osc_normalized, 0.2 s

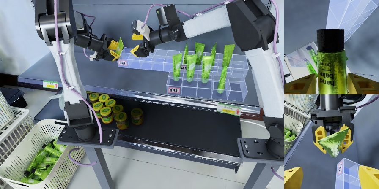R 351 188 641, 15 93 -34, 88 3 48, 62. L 385 276 585, 35 -78 -53, 86 4 51, 32. Camera -416 1 1016, 75 17 -64, 16 -98 -8

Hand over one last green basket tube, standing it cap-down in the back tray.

[0.001, 0.001, 0.008, 0.000, 0.000, 0.000, -0.33, -0.001, 0.000, 0.002, 0.000, 0.000, 0.000, 1.00]
